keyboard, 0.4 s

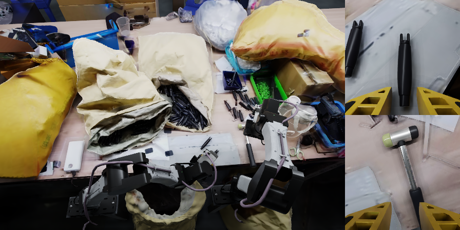R 359 801 396, 9 95 30, 96 0 -27, 26. L 163 907 298, 57 58 58, 70 3 -71, 23. Camera 922, 0 85 52, 100 0 0

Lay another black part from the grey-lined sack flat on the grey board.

R> x1 L> a59 r30 q6 l2
